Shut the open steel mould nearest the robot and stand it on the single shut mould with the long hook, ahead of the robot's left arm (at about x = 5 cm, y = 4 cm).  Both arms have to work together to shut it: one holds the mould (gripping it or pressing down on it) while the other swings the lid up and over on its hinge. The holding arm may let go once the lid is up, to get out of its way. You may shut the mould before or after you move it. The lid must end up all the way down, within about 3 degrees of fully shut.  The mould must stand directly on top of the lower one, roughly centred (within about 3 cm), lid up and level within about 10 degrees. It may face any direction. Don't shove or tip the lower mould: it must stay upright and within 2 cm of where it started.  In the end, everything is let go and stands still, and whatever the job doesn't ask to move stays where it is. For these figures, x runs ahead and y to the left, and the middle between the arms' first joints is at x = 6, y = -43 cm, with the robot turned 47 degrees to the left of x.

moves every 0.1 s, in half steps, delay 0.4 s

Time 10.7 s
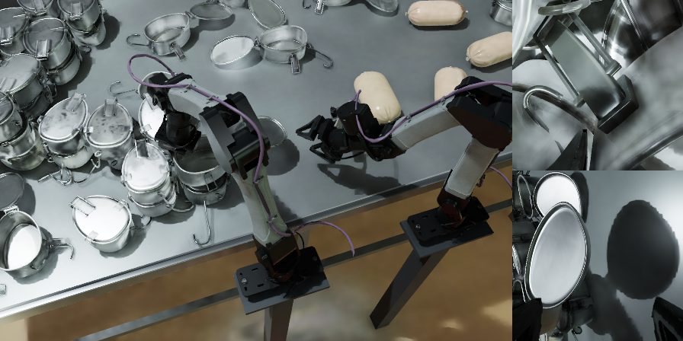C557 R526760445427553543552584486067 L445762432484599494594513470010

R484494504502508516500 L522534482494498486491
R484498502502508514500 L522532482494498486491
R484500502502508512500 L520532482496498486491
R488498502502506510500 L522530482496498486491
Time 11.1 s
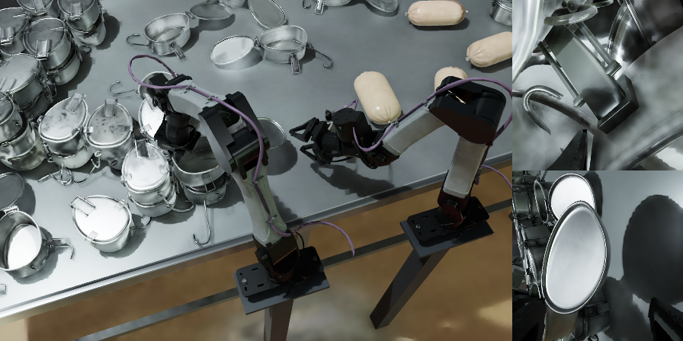C557 R522760445424547546545588485065 L444763432484599495594514469010

R492492504504506510500 L522528482494498486491
R496488508504506508500 L522526482494498486491
R496490506504504508500 L522526482494498486491
R498494504502504506500 L522526482494498486491
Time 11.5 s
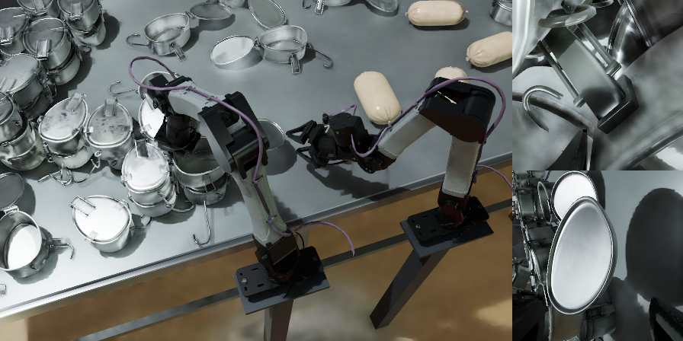C557 R520762444424545547542589483065 L444765432484599495594514469010

R498494504502504504500 L522526482494498486491
R500496504 L520522484494500488491
L516518488494500490491
L512514490496500494491
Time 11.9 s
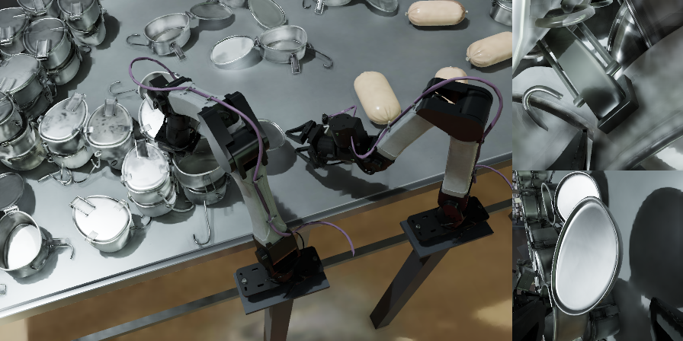C557 R519761445423542548539590483065 L445765432485599495594513469010

L508510494
L506508494
L506508494
L506508494
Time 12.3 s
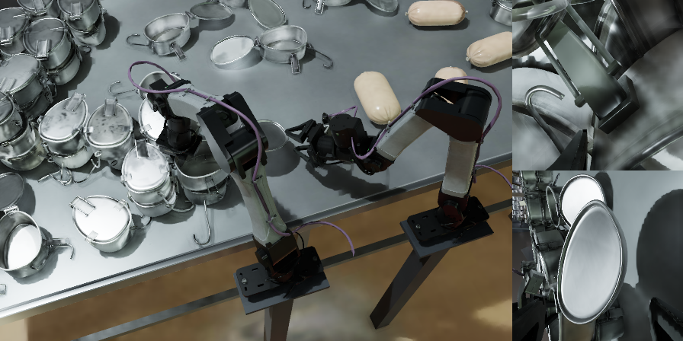C557 R519760445423541549538591484065 L446767431488599494595510469010

L506508494
L506508494
L506508494
L506508494
L506508494
L506508494
R486518512506514498500 L506508494
R470532525510528498500 L506508494
R457538537514542498500 L506508494
R451520553520550504500 L506508494
R469460553534540499489 L506508494
R491416544542528491489 L506508494
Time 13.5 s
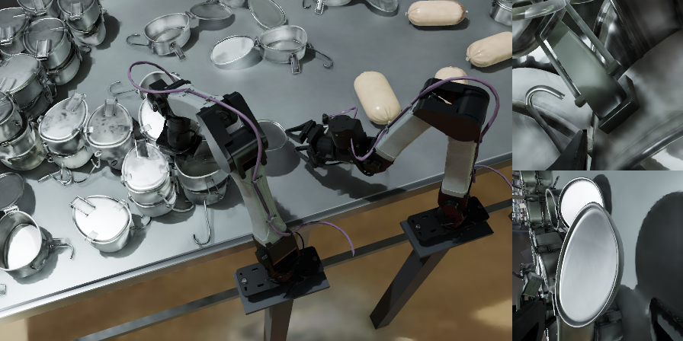C557 R519763445425542551539590483065 L446767431488599494595509469010

R503386532548518481484 L506508494
R500372524549510475489 L506508494
R494392518540506479494 L506508494
R484392510540502479488 L506508494
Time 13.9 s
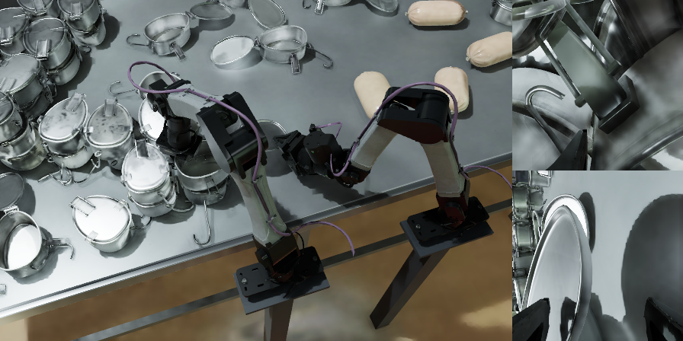C557 R512770449437541566542590485057 L446767431488599494595509469010

R472384505542500479489 L506508494
R470386501536500485494 L506508494
R458372493540498485490 L506508494
R452370487544498481490 L506508496
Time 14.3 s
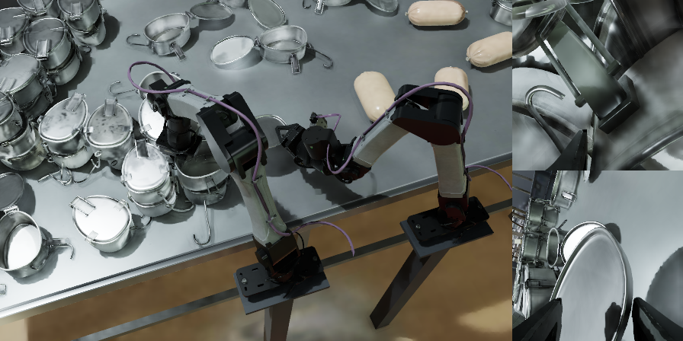C557 R513759452446534577554584501038 L446767431488599494595509470010

R448378481549496475491 L506508496
R448386479551496471500 L506508496
R454404481551498469495 L508508494
R454416481551500467500 L508508494
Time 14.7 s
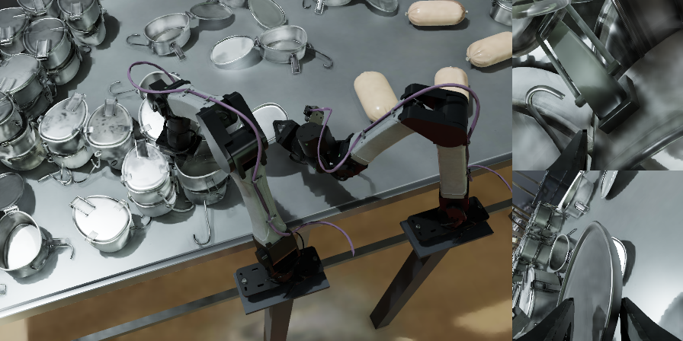C557 R510750451449528581563577513026 L446767431488599494595510470010

R454430483551502467500 L506508494
R454440483551502465500 L506508496
R452446479551502465494 L506508496
R450448477551500467494 L506508496
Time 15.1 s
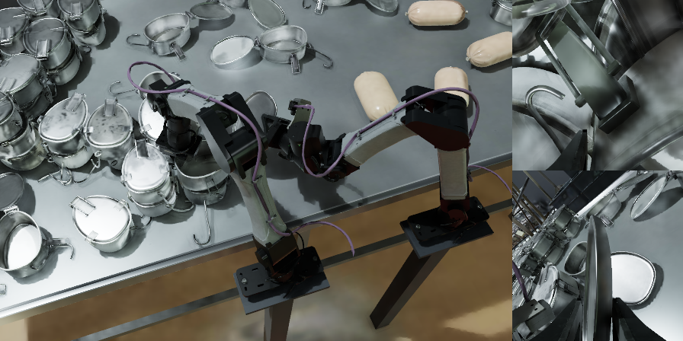C557 R501736447449515585573559533017 L446767431488599494595510470010

R447450473551500467493 L506508496
R449454473551500467500 L506508496
R449458473551500467492 L506508496
R451462473551500467495 L506508494
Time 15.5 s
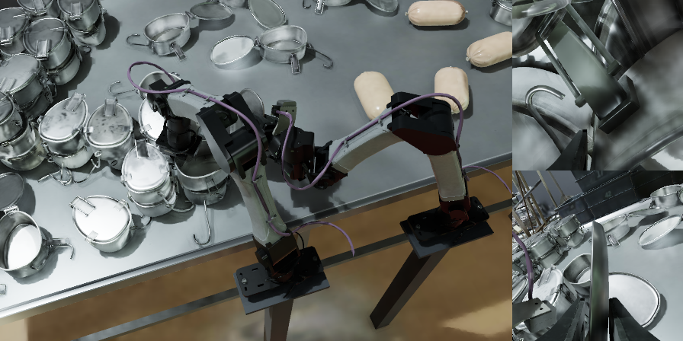C557 R494732444451504587582536545012 L446767431488599494595510470010

R464464479538498477500 L506506496498502496514
R476468486526498487500 L508504496498500496512
R486470494516498496500 L508474498498500496510
R486468498512498500497 L496432508
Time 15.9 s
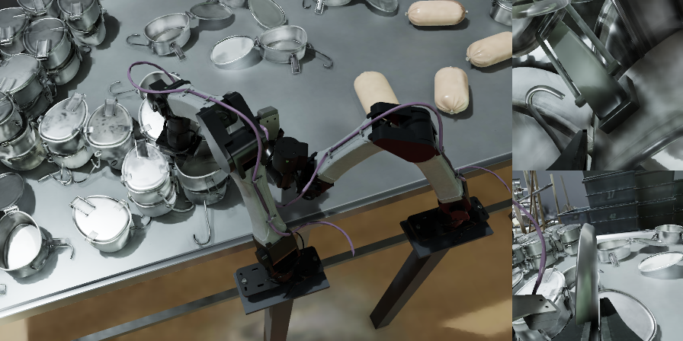C557 R487730440450492586586508550003 L446767431488599494595510470010

R488468500508498502498 L494422508
R484468498508498502497 L484406500502500506508
R480468494510496500498 L474396491506500508508
R478470494510496498497 L470402491510500510505
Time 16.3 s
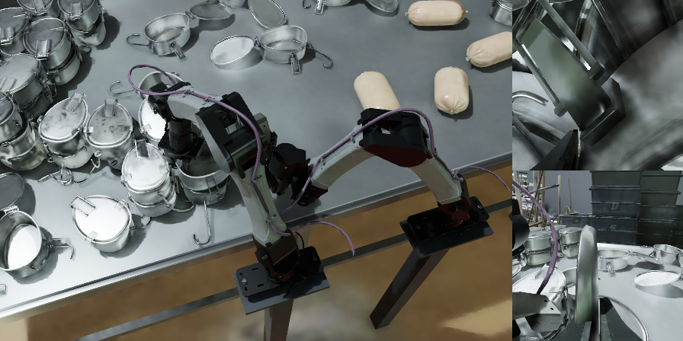C557 R485730438449489585586495551003 L448768430492599493595505469022

R472470491514496494498 L450404479518502512521
R466472487516494488498 L437406467524504512521
R466472485516494488497 L431410467526504513511
R462476481518494482497 L411410460526502519522
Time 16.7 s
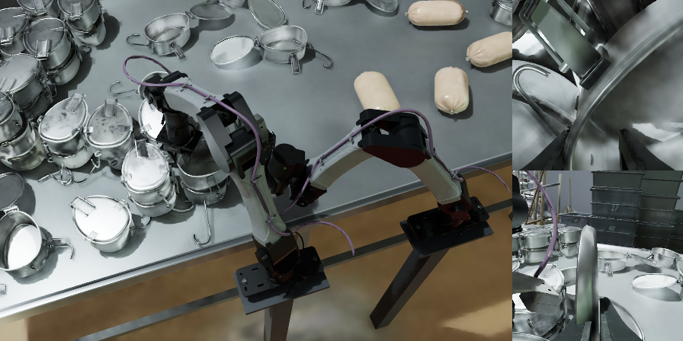C557 R484730437449489585586490550003 L448759428498600491595499470029

R456478477520492478497 L399412454524502524521
R456480477520492478498 L409416462524504522511
R453484475522492476497 L421412466526508519519
R451486471523490474497 L427410467528510517519
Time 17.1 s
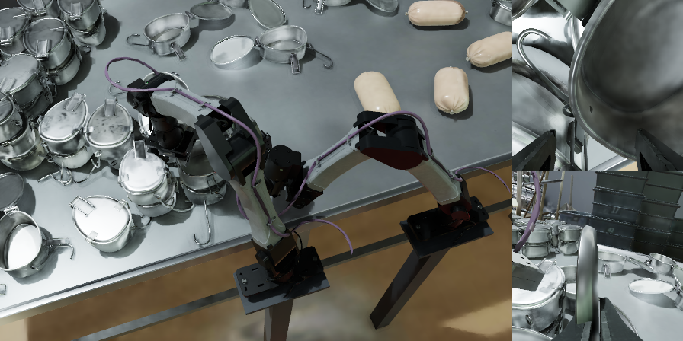C557 R481730436448489585584479549003 L444753421505600499596495471060

R453486473522490478497 L435414473524510518510
R449492471523488472498 L454426487518508518500
R445498467527488467497 L472444503510510518500
R441506463529488461498 L484456512506508516500
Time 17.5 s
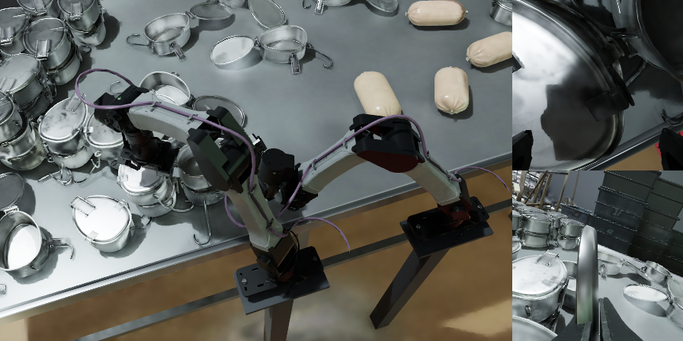C557 R476731433446490584580462547003 L433748412505600508596497473089

R439512461531486457498 L482458512506506518500
R441518461531486457498 L478458512506504520500
R441522461531484455498 L476458512506504520500
R445528461531484455498 L478460512504502520500
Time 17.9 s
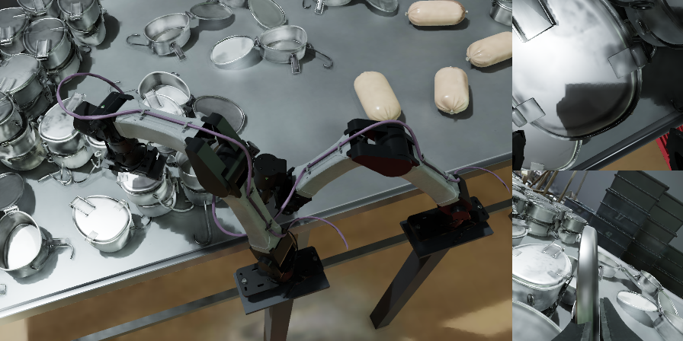C557 R471734430443491582570443542003 L429744408506599513596498471089

R447532461529484455498 L482466508504502518500
R453530465527486459498 L488476502502500512500
R457530467525486463498 L490488498500500508500
R463524469521486470498 L490500496
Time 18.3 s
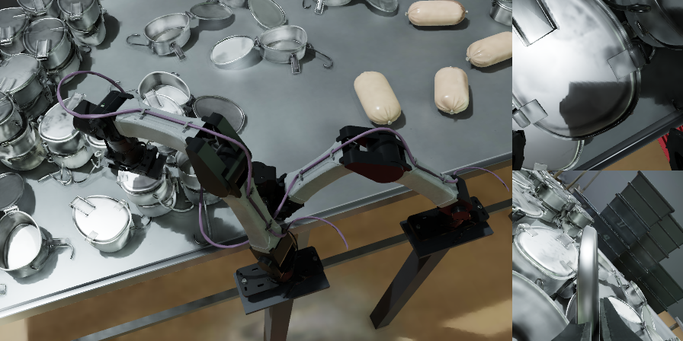C557 R466740427440494580552422534003 L428742410503599515595501470089

R465520471518486476498 L494504496
R471514475498482476514 L498504498
R478508476482478476512 L500504498
R482502476467476473520 L500504500
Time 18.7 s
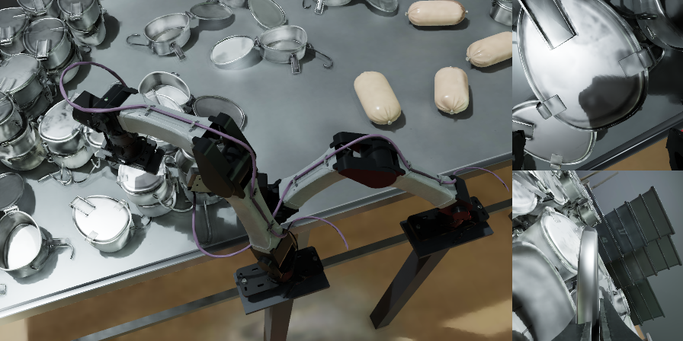C557 R462746425438498578532408524003 L427738410498599516595507469089

R488498476457476471511 L500504500
R505494468451476471517 L502504500
R521490462445478471511 L500504500
R547482457450478477519 L500504500
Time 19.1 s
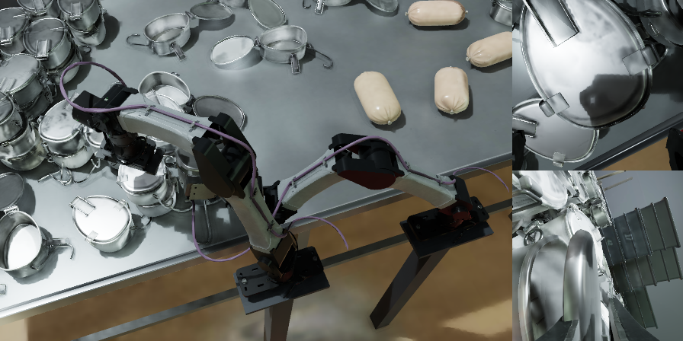C557 R460750423434508575519406527019 L427738410497599516595508469089

R569474457456478485514 L502504500
R565474465466482491507 L502504500
R564468485474484499518 L500504500
R562456501478484508518 L500504500
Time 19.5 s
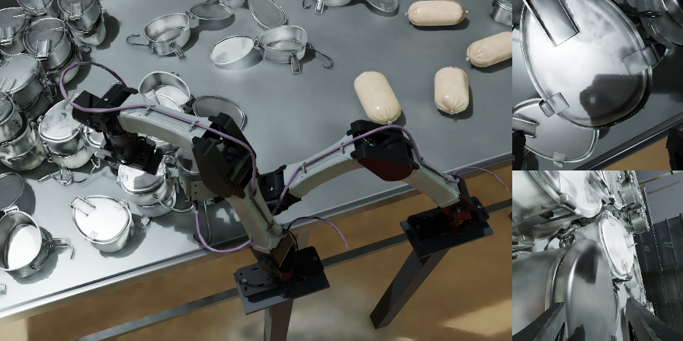C557 R461750418430530565504411545039 L427738410497599516595508469089

R568450511482482512510 L502504500
R540440513486488516500 L502504500
R518420516488490522523 L502504500
R506418512490492520523 L502504500
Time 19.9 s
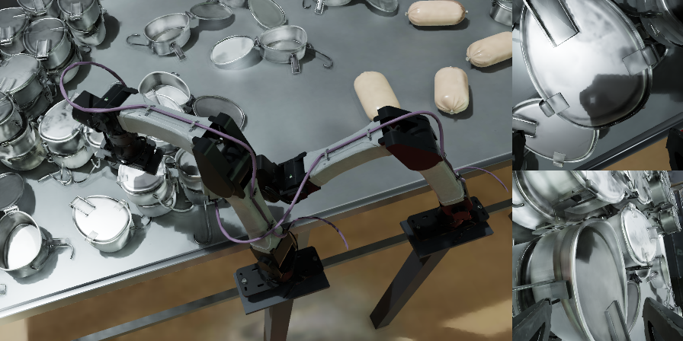C557 R474750413428545552491419558066 L427738410497599516595508469089

R514426514490492516512 L502504500
R514428518492494514500 L502504500
R516438516494494510500 L500504500
R516450512494494508500 L502504500
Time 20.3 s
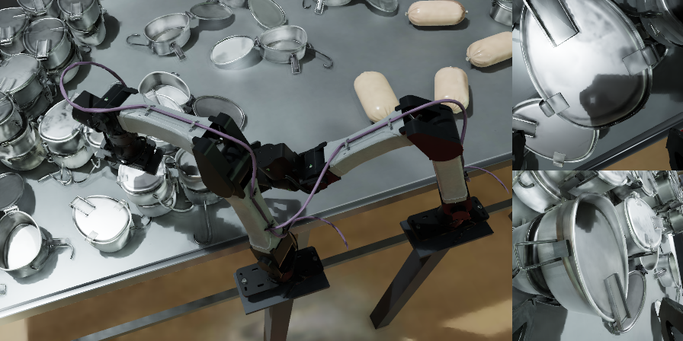C557 R481746415425546547491422562089 L427738410497599516595508469089

R516458508496494506500
R516462510496494504500
R516460510496496504500
R516456512496496506500
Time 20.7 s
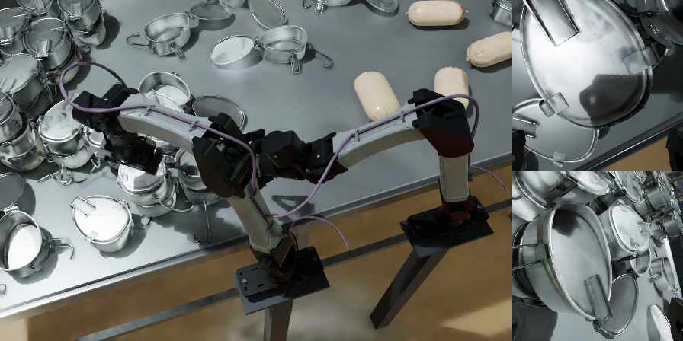C557 R482740418422544545494423564089 L427738410497599516595508469089

R514458510498496506500
R510464506498496506500
R508468504
R508472504
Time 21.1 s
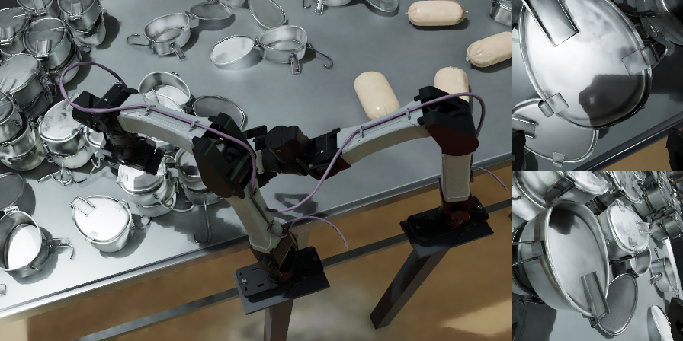C557 R483738418421544543493424565089 L427739410497599516595507469089

R508470504
R508470504
R506470504
R502480502
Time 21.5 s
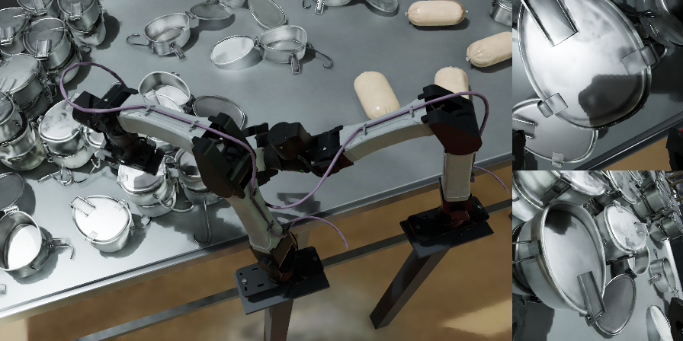C557 R484737419421544542493425565089 L427739410497599516595507469089

R500494502
R500506500
R500506500
R500504500
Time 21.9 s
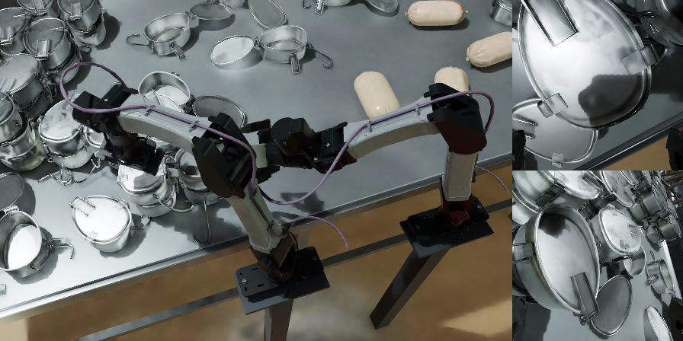C557 R485733419420542542495425565089 L427739410497599516595507469089

R500504500
R500504500
hold
hold
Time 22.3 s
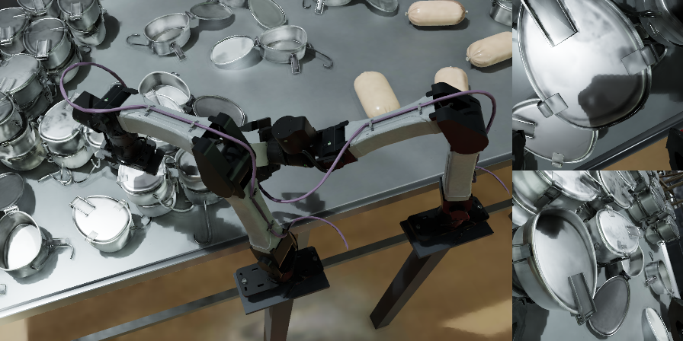C557 R485733419420542542494425565089 L427739410498599516595507469089

hold
hold
hold
hold
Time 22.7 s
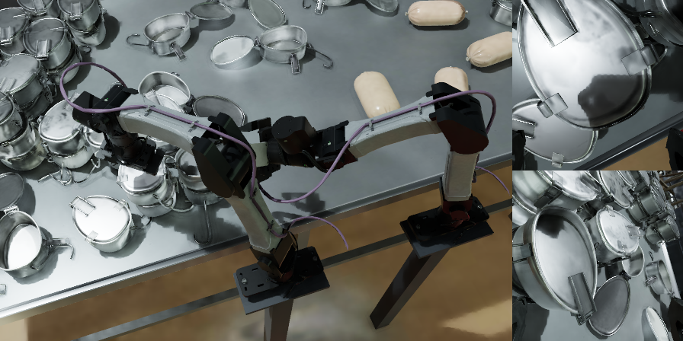C557 R485733419420542542494425565089 L427739410498599516595507469089

hold
hold
hold
hold
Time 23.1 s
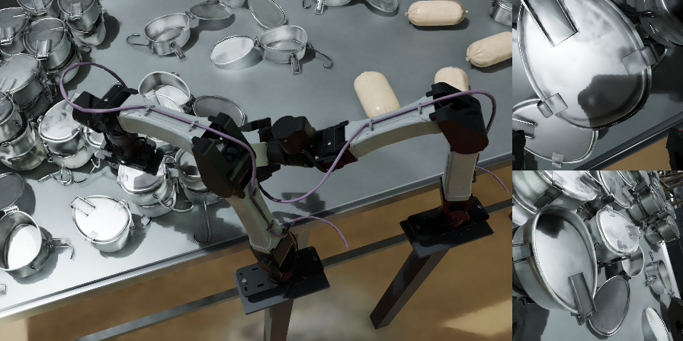C557 R485733419420542542494425565089 L427739410498599516595507469089

hold
hold
hold
hold
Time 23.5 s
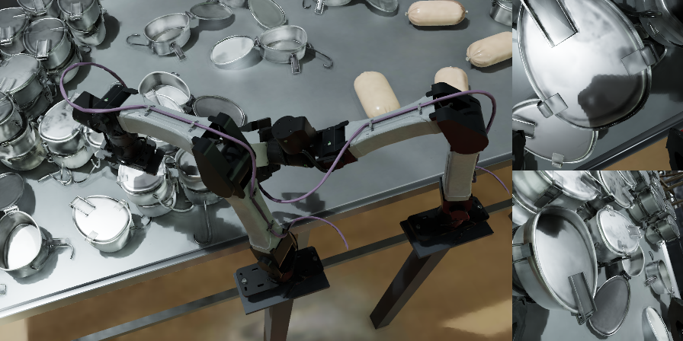C557 R485733419420542542494425565089 L427739410498599516595507469089

done
